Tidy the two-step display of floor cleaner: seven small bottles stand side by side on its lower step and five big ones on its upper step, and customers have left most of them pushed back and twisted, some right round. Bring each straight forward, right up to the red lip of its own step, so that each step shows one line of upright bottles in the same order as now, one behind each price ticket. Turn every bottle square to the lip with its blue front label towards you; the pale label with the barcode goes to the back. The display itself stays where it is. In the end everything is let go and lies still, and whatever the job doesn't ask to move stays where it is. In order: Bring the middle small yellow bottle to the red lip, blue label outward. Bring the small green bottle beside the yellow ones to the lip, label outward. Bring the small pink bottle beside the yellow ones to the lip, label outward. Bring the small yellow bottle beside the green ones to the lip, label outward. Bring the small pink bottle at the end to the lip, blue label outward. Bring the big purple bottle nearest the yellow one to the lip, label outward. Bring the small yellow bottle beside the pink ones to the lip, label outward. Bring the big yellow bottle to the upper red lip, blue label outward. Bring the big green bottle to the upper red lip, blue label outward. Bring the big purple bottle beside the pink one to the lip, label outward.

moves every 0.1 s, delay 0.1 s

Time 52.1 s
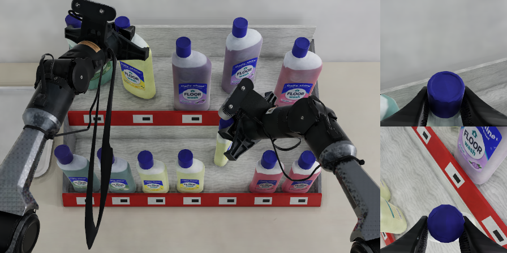C561 R519698358448577537558500581030 L467667400529545584595500468029

R503487492503525503490 L502452490513493495490
R503486492504526503490 L502452490513493495490
R503486493504525503490 L502453490513494495490
R502485493504524503490 L503453489512494495490
R502486493504522503490 L504454489512494495490
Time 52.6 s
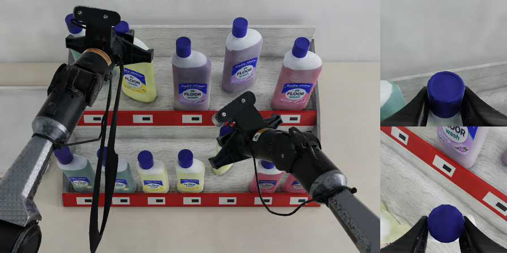C561 R519698353462578550580501560030 L466667398520545587598500478029

R502486493504521503490 L504455488511494495490
R502486493504521503490 L504458486510494496490
R501487492504521503490 L503461485509493496490
R502488490503522502490 L503463485508491497490
R504491489502524502490 L502465484508490497490
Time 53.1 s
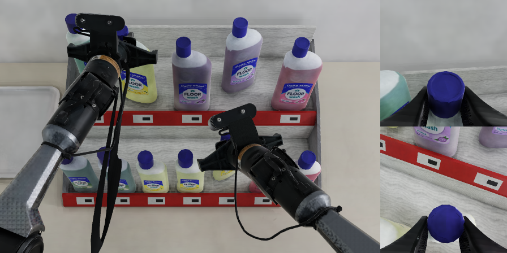C561 R519698349480577560595500531030 L466666394508544589600500491029

R506492488502525501490 L501466484508490497490
R507492489503526501490 L500467484508489497490
R507493490503524501490 L499467485508490497490
R507493492502522500490 L499467485508490497490
R506493495502518500490 L498467488508492498490
